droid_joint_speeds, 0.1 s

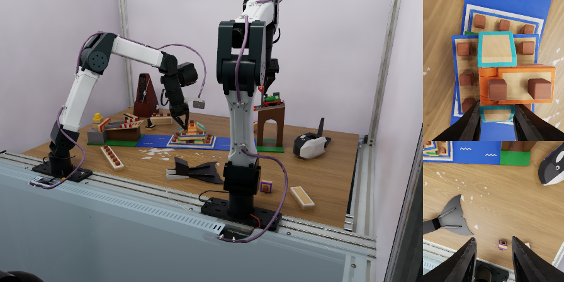R joints 7 78 93 -88 -5 -13, 255 -257 263, 27 12 -95, 35 -94 -2, 35. L joints -31 118 97 -56 7 29, 375 58 76, 12 -23 -97, -87 -50 1, 31. Camera -722 -550 503, 85 38 -37, 41 -91 0

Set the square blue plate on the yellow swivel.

[0.00, 0.00, 0.00, 0.00, 0.00, 0.00, 0.61, 0.00, -0.03, -0.05, 0.05, 0.00, 0.00, 0.79]
